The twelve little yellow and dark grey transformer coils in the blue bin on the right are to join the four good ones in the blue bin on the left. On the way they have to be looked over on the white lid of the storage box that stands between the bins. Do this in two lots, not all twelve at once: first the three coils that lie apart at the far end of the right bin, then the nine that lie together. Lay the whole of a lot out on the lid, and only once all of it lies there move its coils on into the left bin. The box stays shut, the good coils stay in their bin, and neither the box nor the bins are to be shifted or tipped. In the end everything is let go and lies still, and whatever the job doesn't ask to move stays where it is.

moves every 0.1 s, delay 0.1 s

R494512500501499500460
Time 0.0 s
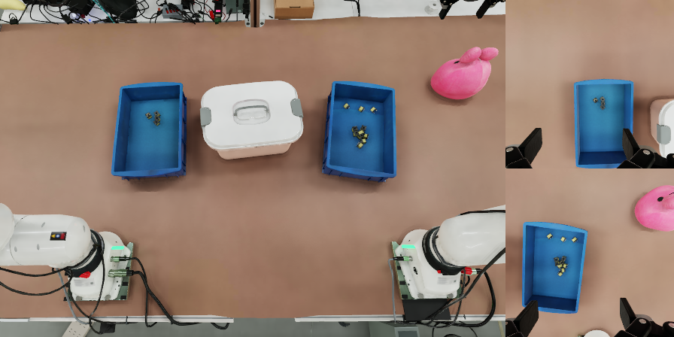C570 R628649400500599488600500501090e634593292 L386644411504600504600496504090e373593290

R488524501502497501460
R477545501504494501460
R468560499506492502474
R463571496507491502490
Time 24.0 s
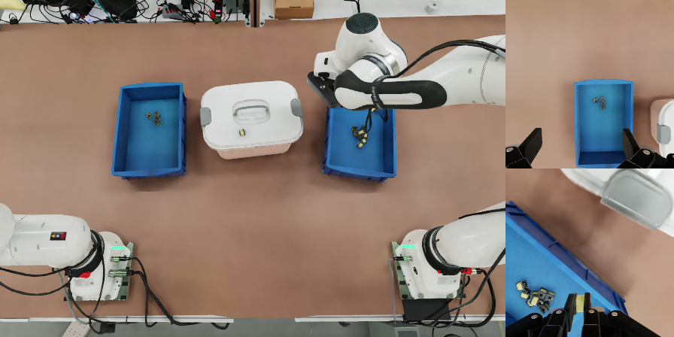C570 R564720385508600505444501583015e622596297 L386644411504600504600496504090e373593290

R417470467498517505490
R416473466497517504490
R414477466496517504490
R411484468496517504490
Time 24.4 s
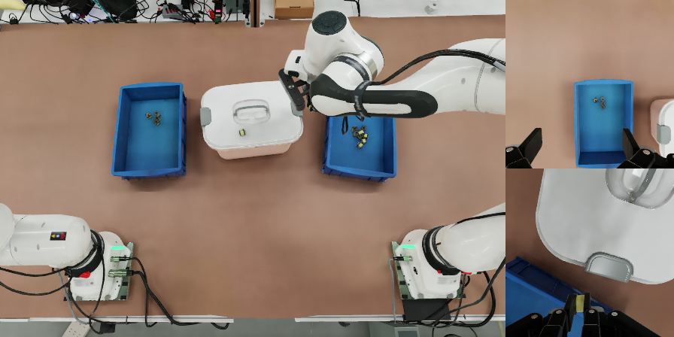C570 R542709375508600505460498592015e617596294 L386644411504600504600496504090e373593290

R409491470496517504490
R409502473496517503490
R409510474496516503490
R420525480496514502490
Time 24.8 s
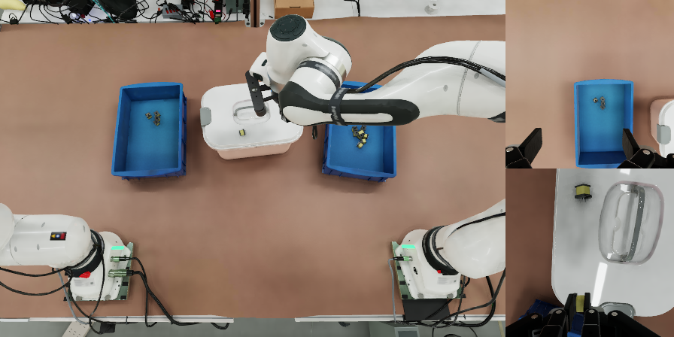C570 R519703363507600504478497598015e610600297 L386644411504600504600496504090e373593290

R431536484496512502490
R452541492496507502490
R468541499496504502490
R480531504497501502490
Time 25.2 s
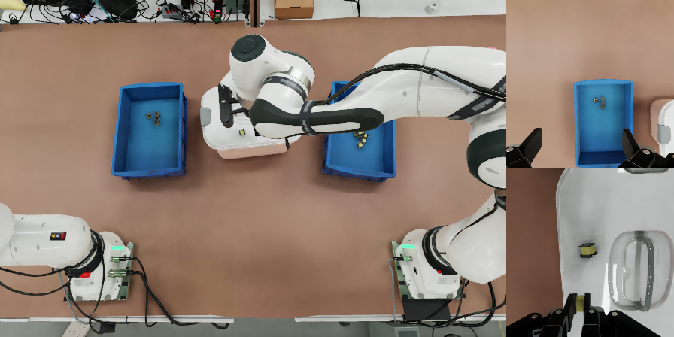C570 R502710357508600503490498599015e601607304 L386644411504600504600496504090e373593290

R485521506498500503490
R486513505499500504490
R486509503499500504490
R486508502499499504490
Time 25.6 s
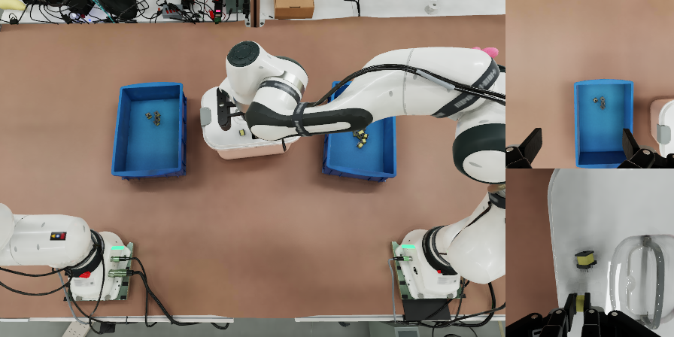C570 R501715357509600501491500600015e599610307 L386644411504600504600496504090e373593290

R487509502499499504490
R487509502499499504490
R487509502499499503490
R488509501499499503490
R488509501499499503490
R489508501499499503490
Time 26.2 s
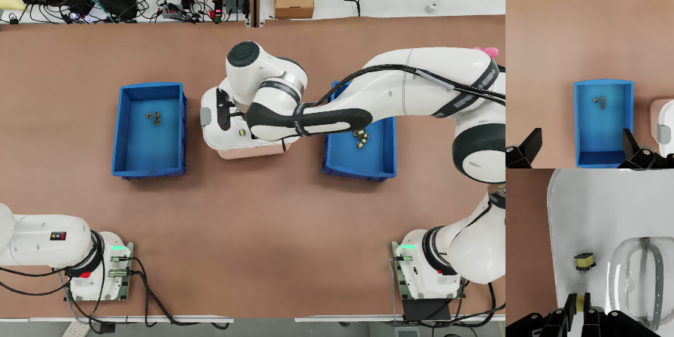C570 R500716357508600501491499600015e598610307 L386644411504600504600496504090e373593290

R491506501
R494503501499499501518
R497500501499499501518
R499498500500499500518
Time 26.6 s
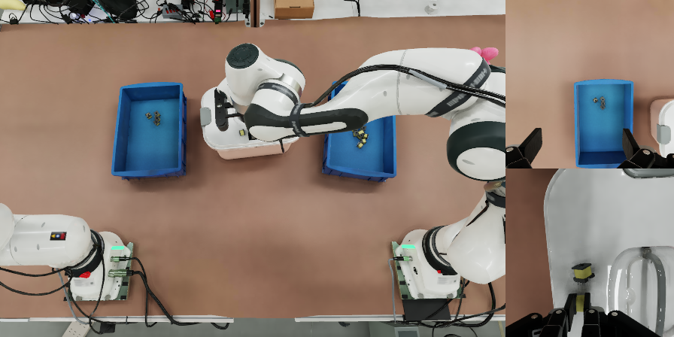C570 R498718358506600501491500600020e597612308 L386644411504600504600496504090e373593290

R500497499500499500508
R501498498
R502498498
R503499499
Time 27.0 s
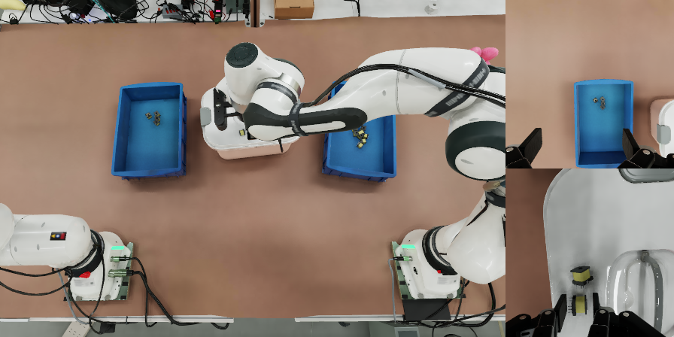C570 R497718358505600501491500600033e597612309 L386644411504600504600496504090e373593290

R503499499
R503499499
R503499499
R503499499
R503499499
R503499500
R503499500
R503499500
R503499500
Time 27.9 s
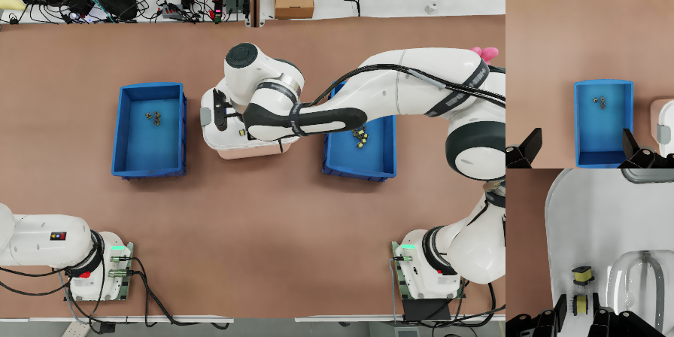C570 R497718358505600501490500600033e597612309 L386644411504600504600496504090e373593290

R502499500
R502499500
R502499500
R502499500
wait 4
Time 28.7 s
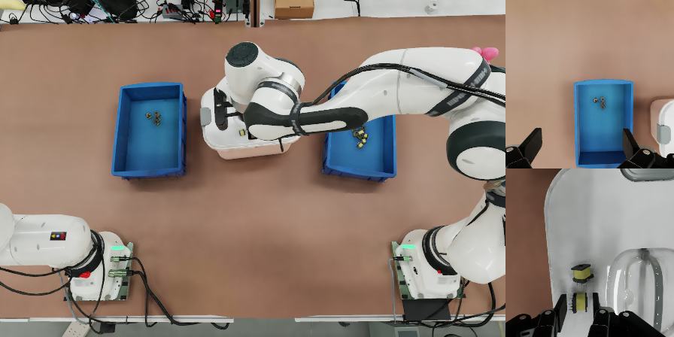C570 R498718358505600501490500600033e597612309 L386644411504600504600496504090e373593290

hold
hold
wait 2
R501486501
R504473502
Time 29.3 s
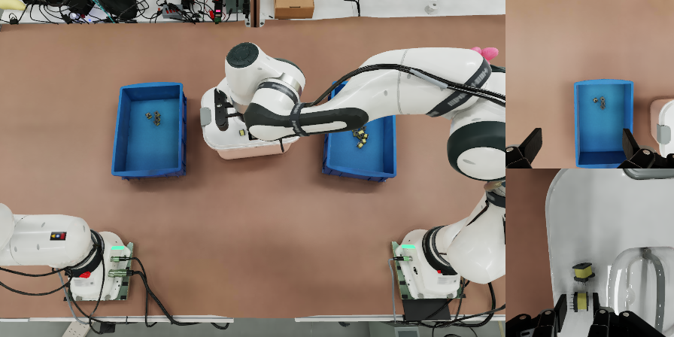C570 R498718358506600501490500600033e598611308 L386644411504600504600496504090e373593290

R522460508501496498512
R538451513501493497512
R557461519501492496511
R571474522501491496500
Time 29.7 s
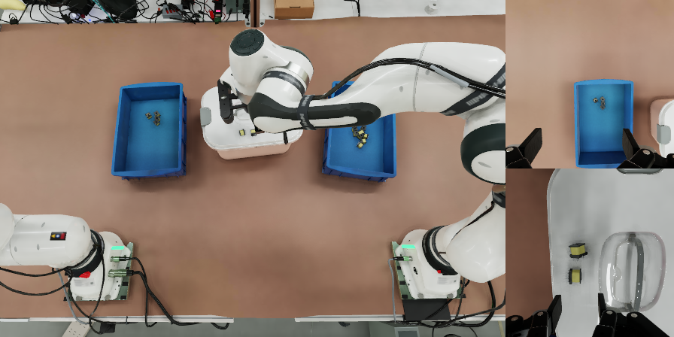C570 R504707362508600504485497599045e602607305 L386644411504600504600496504090e373593290

R579493521500491495500
R582505519499491495500
R579514519499491496500
R575518520500491498500
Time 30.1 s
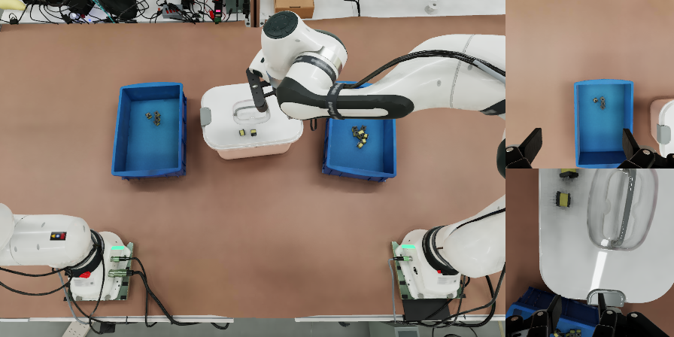C570 R528703371516599507474497597045e611600299 L386644411504600504600496504090e373593290

R574521522500490498500
R573522523501490498500
R572523525502490497500
R572524527503490497500
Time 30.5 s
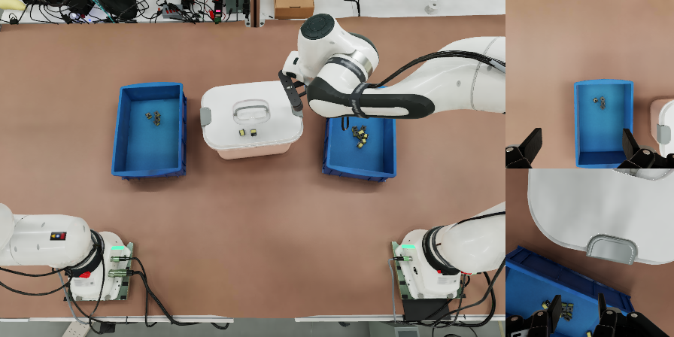C570 R552711378520598508464500593045e618597295 L386644411504600504600496504090e373593290

R571525528503489496500
R571527528503489496500
R569528529503489496500
R568529529503489496500
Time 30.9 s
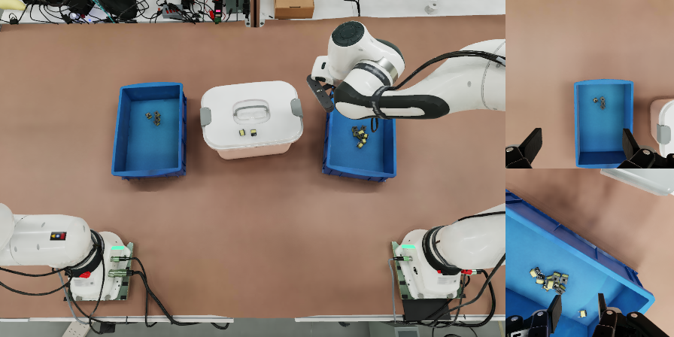C570 R576720385525596511454502589045e622595294 L386644411504600504600496504090e373593290

R567531529503489495500
R566534530502490495500
R560536529501490496500
R554539529501491497500
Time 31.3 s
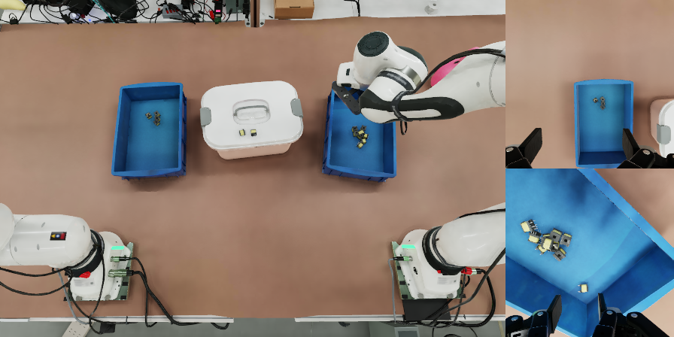C570 R599728392531594516445503584045e625596297 L386644411504600504600496504090e373593290

R540536526500493498500
R529533523500494499500
R513523518500496500500
R502514515
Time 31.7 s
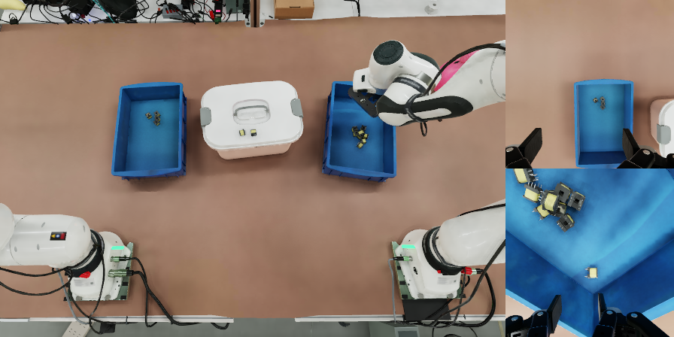C570 R614738397533593518440506580045e628598303 L386644411504600504600496504090e373593290

R497506514
R495502514
R495502514
R495502514
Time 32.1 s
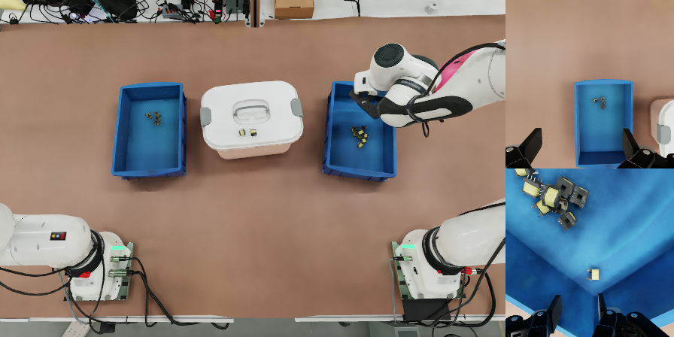C570 R615740397533593518439507579045e628599305 L386644411504600504600496504090e373593290

R496503512
R497504509
R498504505
R498503502
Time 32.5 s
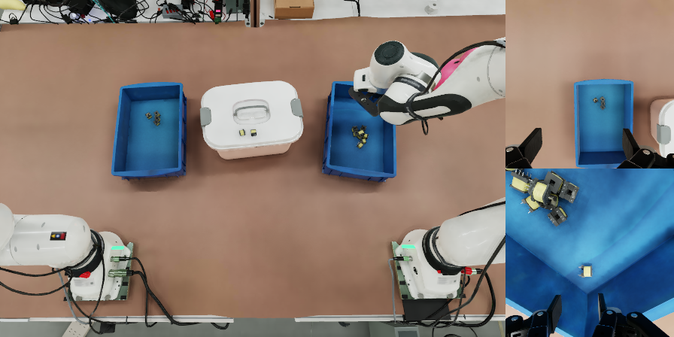C570 R614740400532593519438505579045e628600306 L386644411504600504600496504090e373593290

hold
hold
R500497499
R501497499
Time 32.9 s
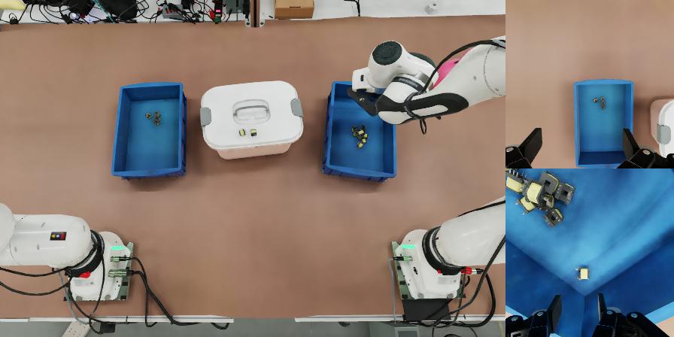C570 R613741401532593519438505578045e628600308 L386644411504600504600496504090e373593290

R502497499
R502498498
R501498498
R501498498
R501498498
R501509500501502500500
R502520502502504500500
R502532502502505501500
R499544501501506502500
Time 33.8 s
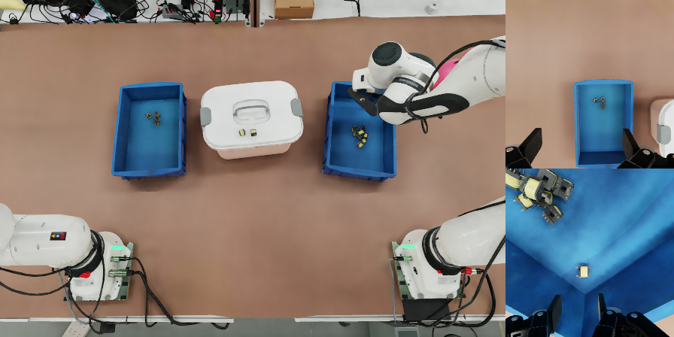C570 R614742401533592520439505579045e628601309 L386644411504600504600496504090e373593290

R498545501500504502500
R497541502500503502500
R496528503
R496517503
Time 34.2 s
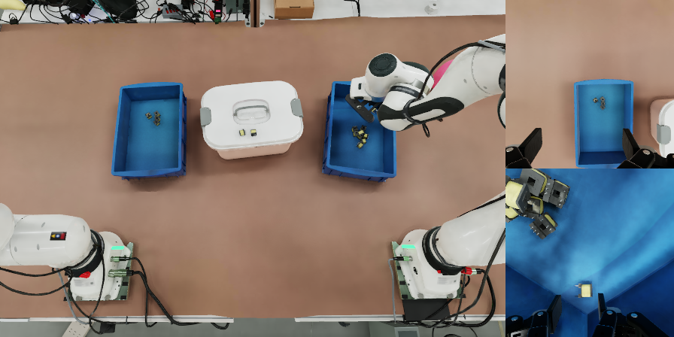C570 R615752400532593519441504581045e627605314 L386644411504600504600496504090e373593290

R496509503
R496505503
R497505503
R497505502
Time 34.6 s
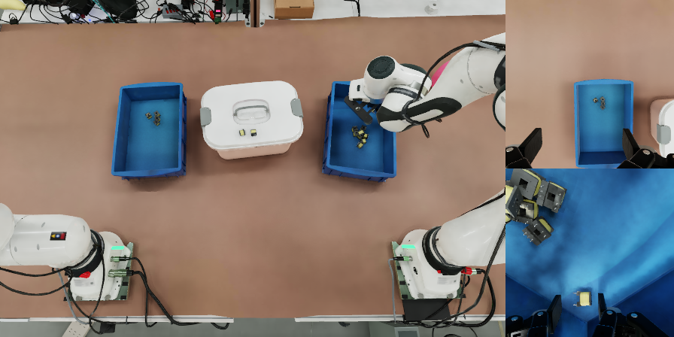C570 R615754400532593519441504581045e627606316 L386644411504600504600496504090e373593290

R498505502
R498505501
R499504501
R499503501
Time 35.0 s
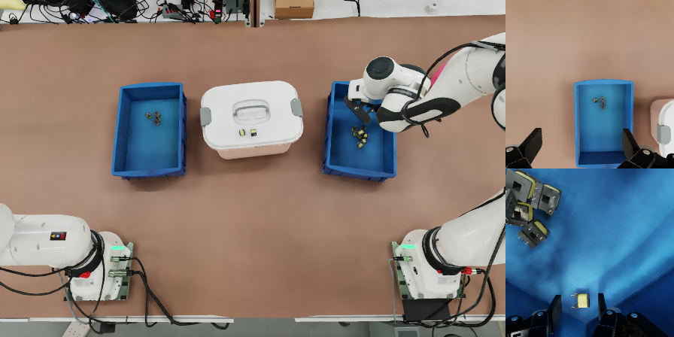C570 R614755400532593519442503582045e627606317 L386644411504600504600496504090e373593290

hold
hold
hold
hold
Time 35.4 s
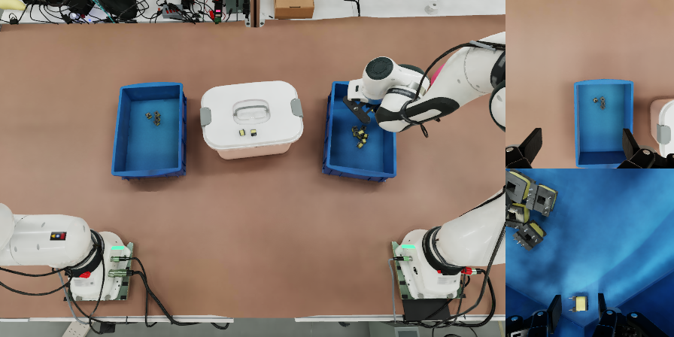C570 R614756401532593519442503582045e626607318 L386644411504600504600496504090e373593290

R501499499500500499460
R501499499500500499460
R501499499500500499460
R501499499500500500474
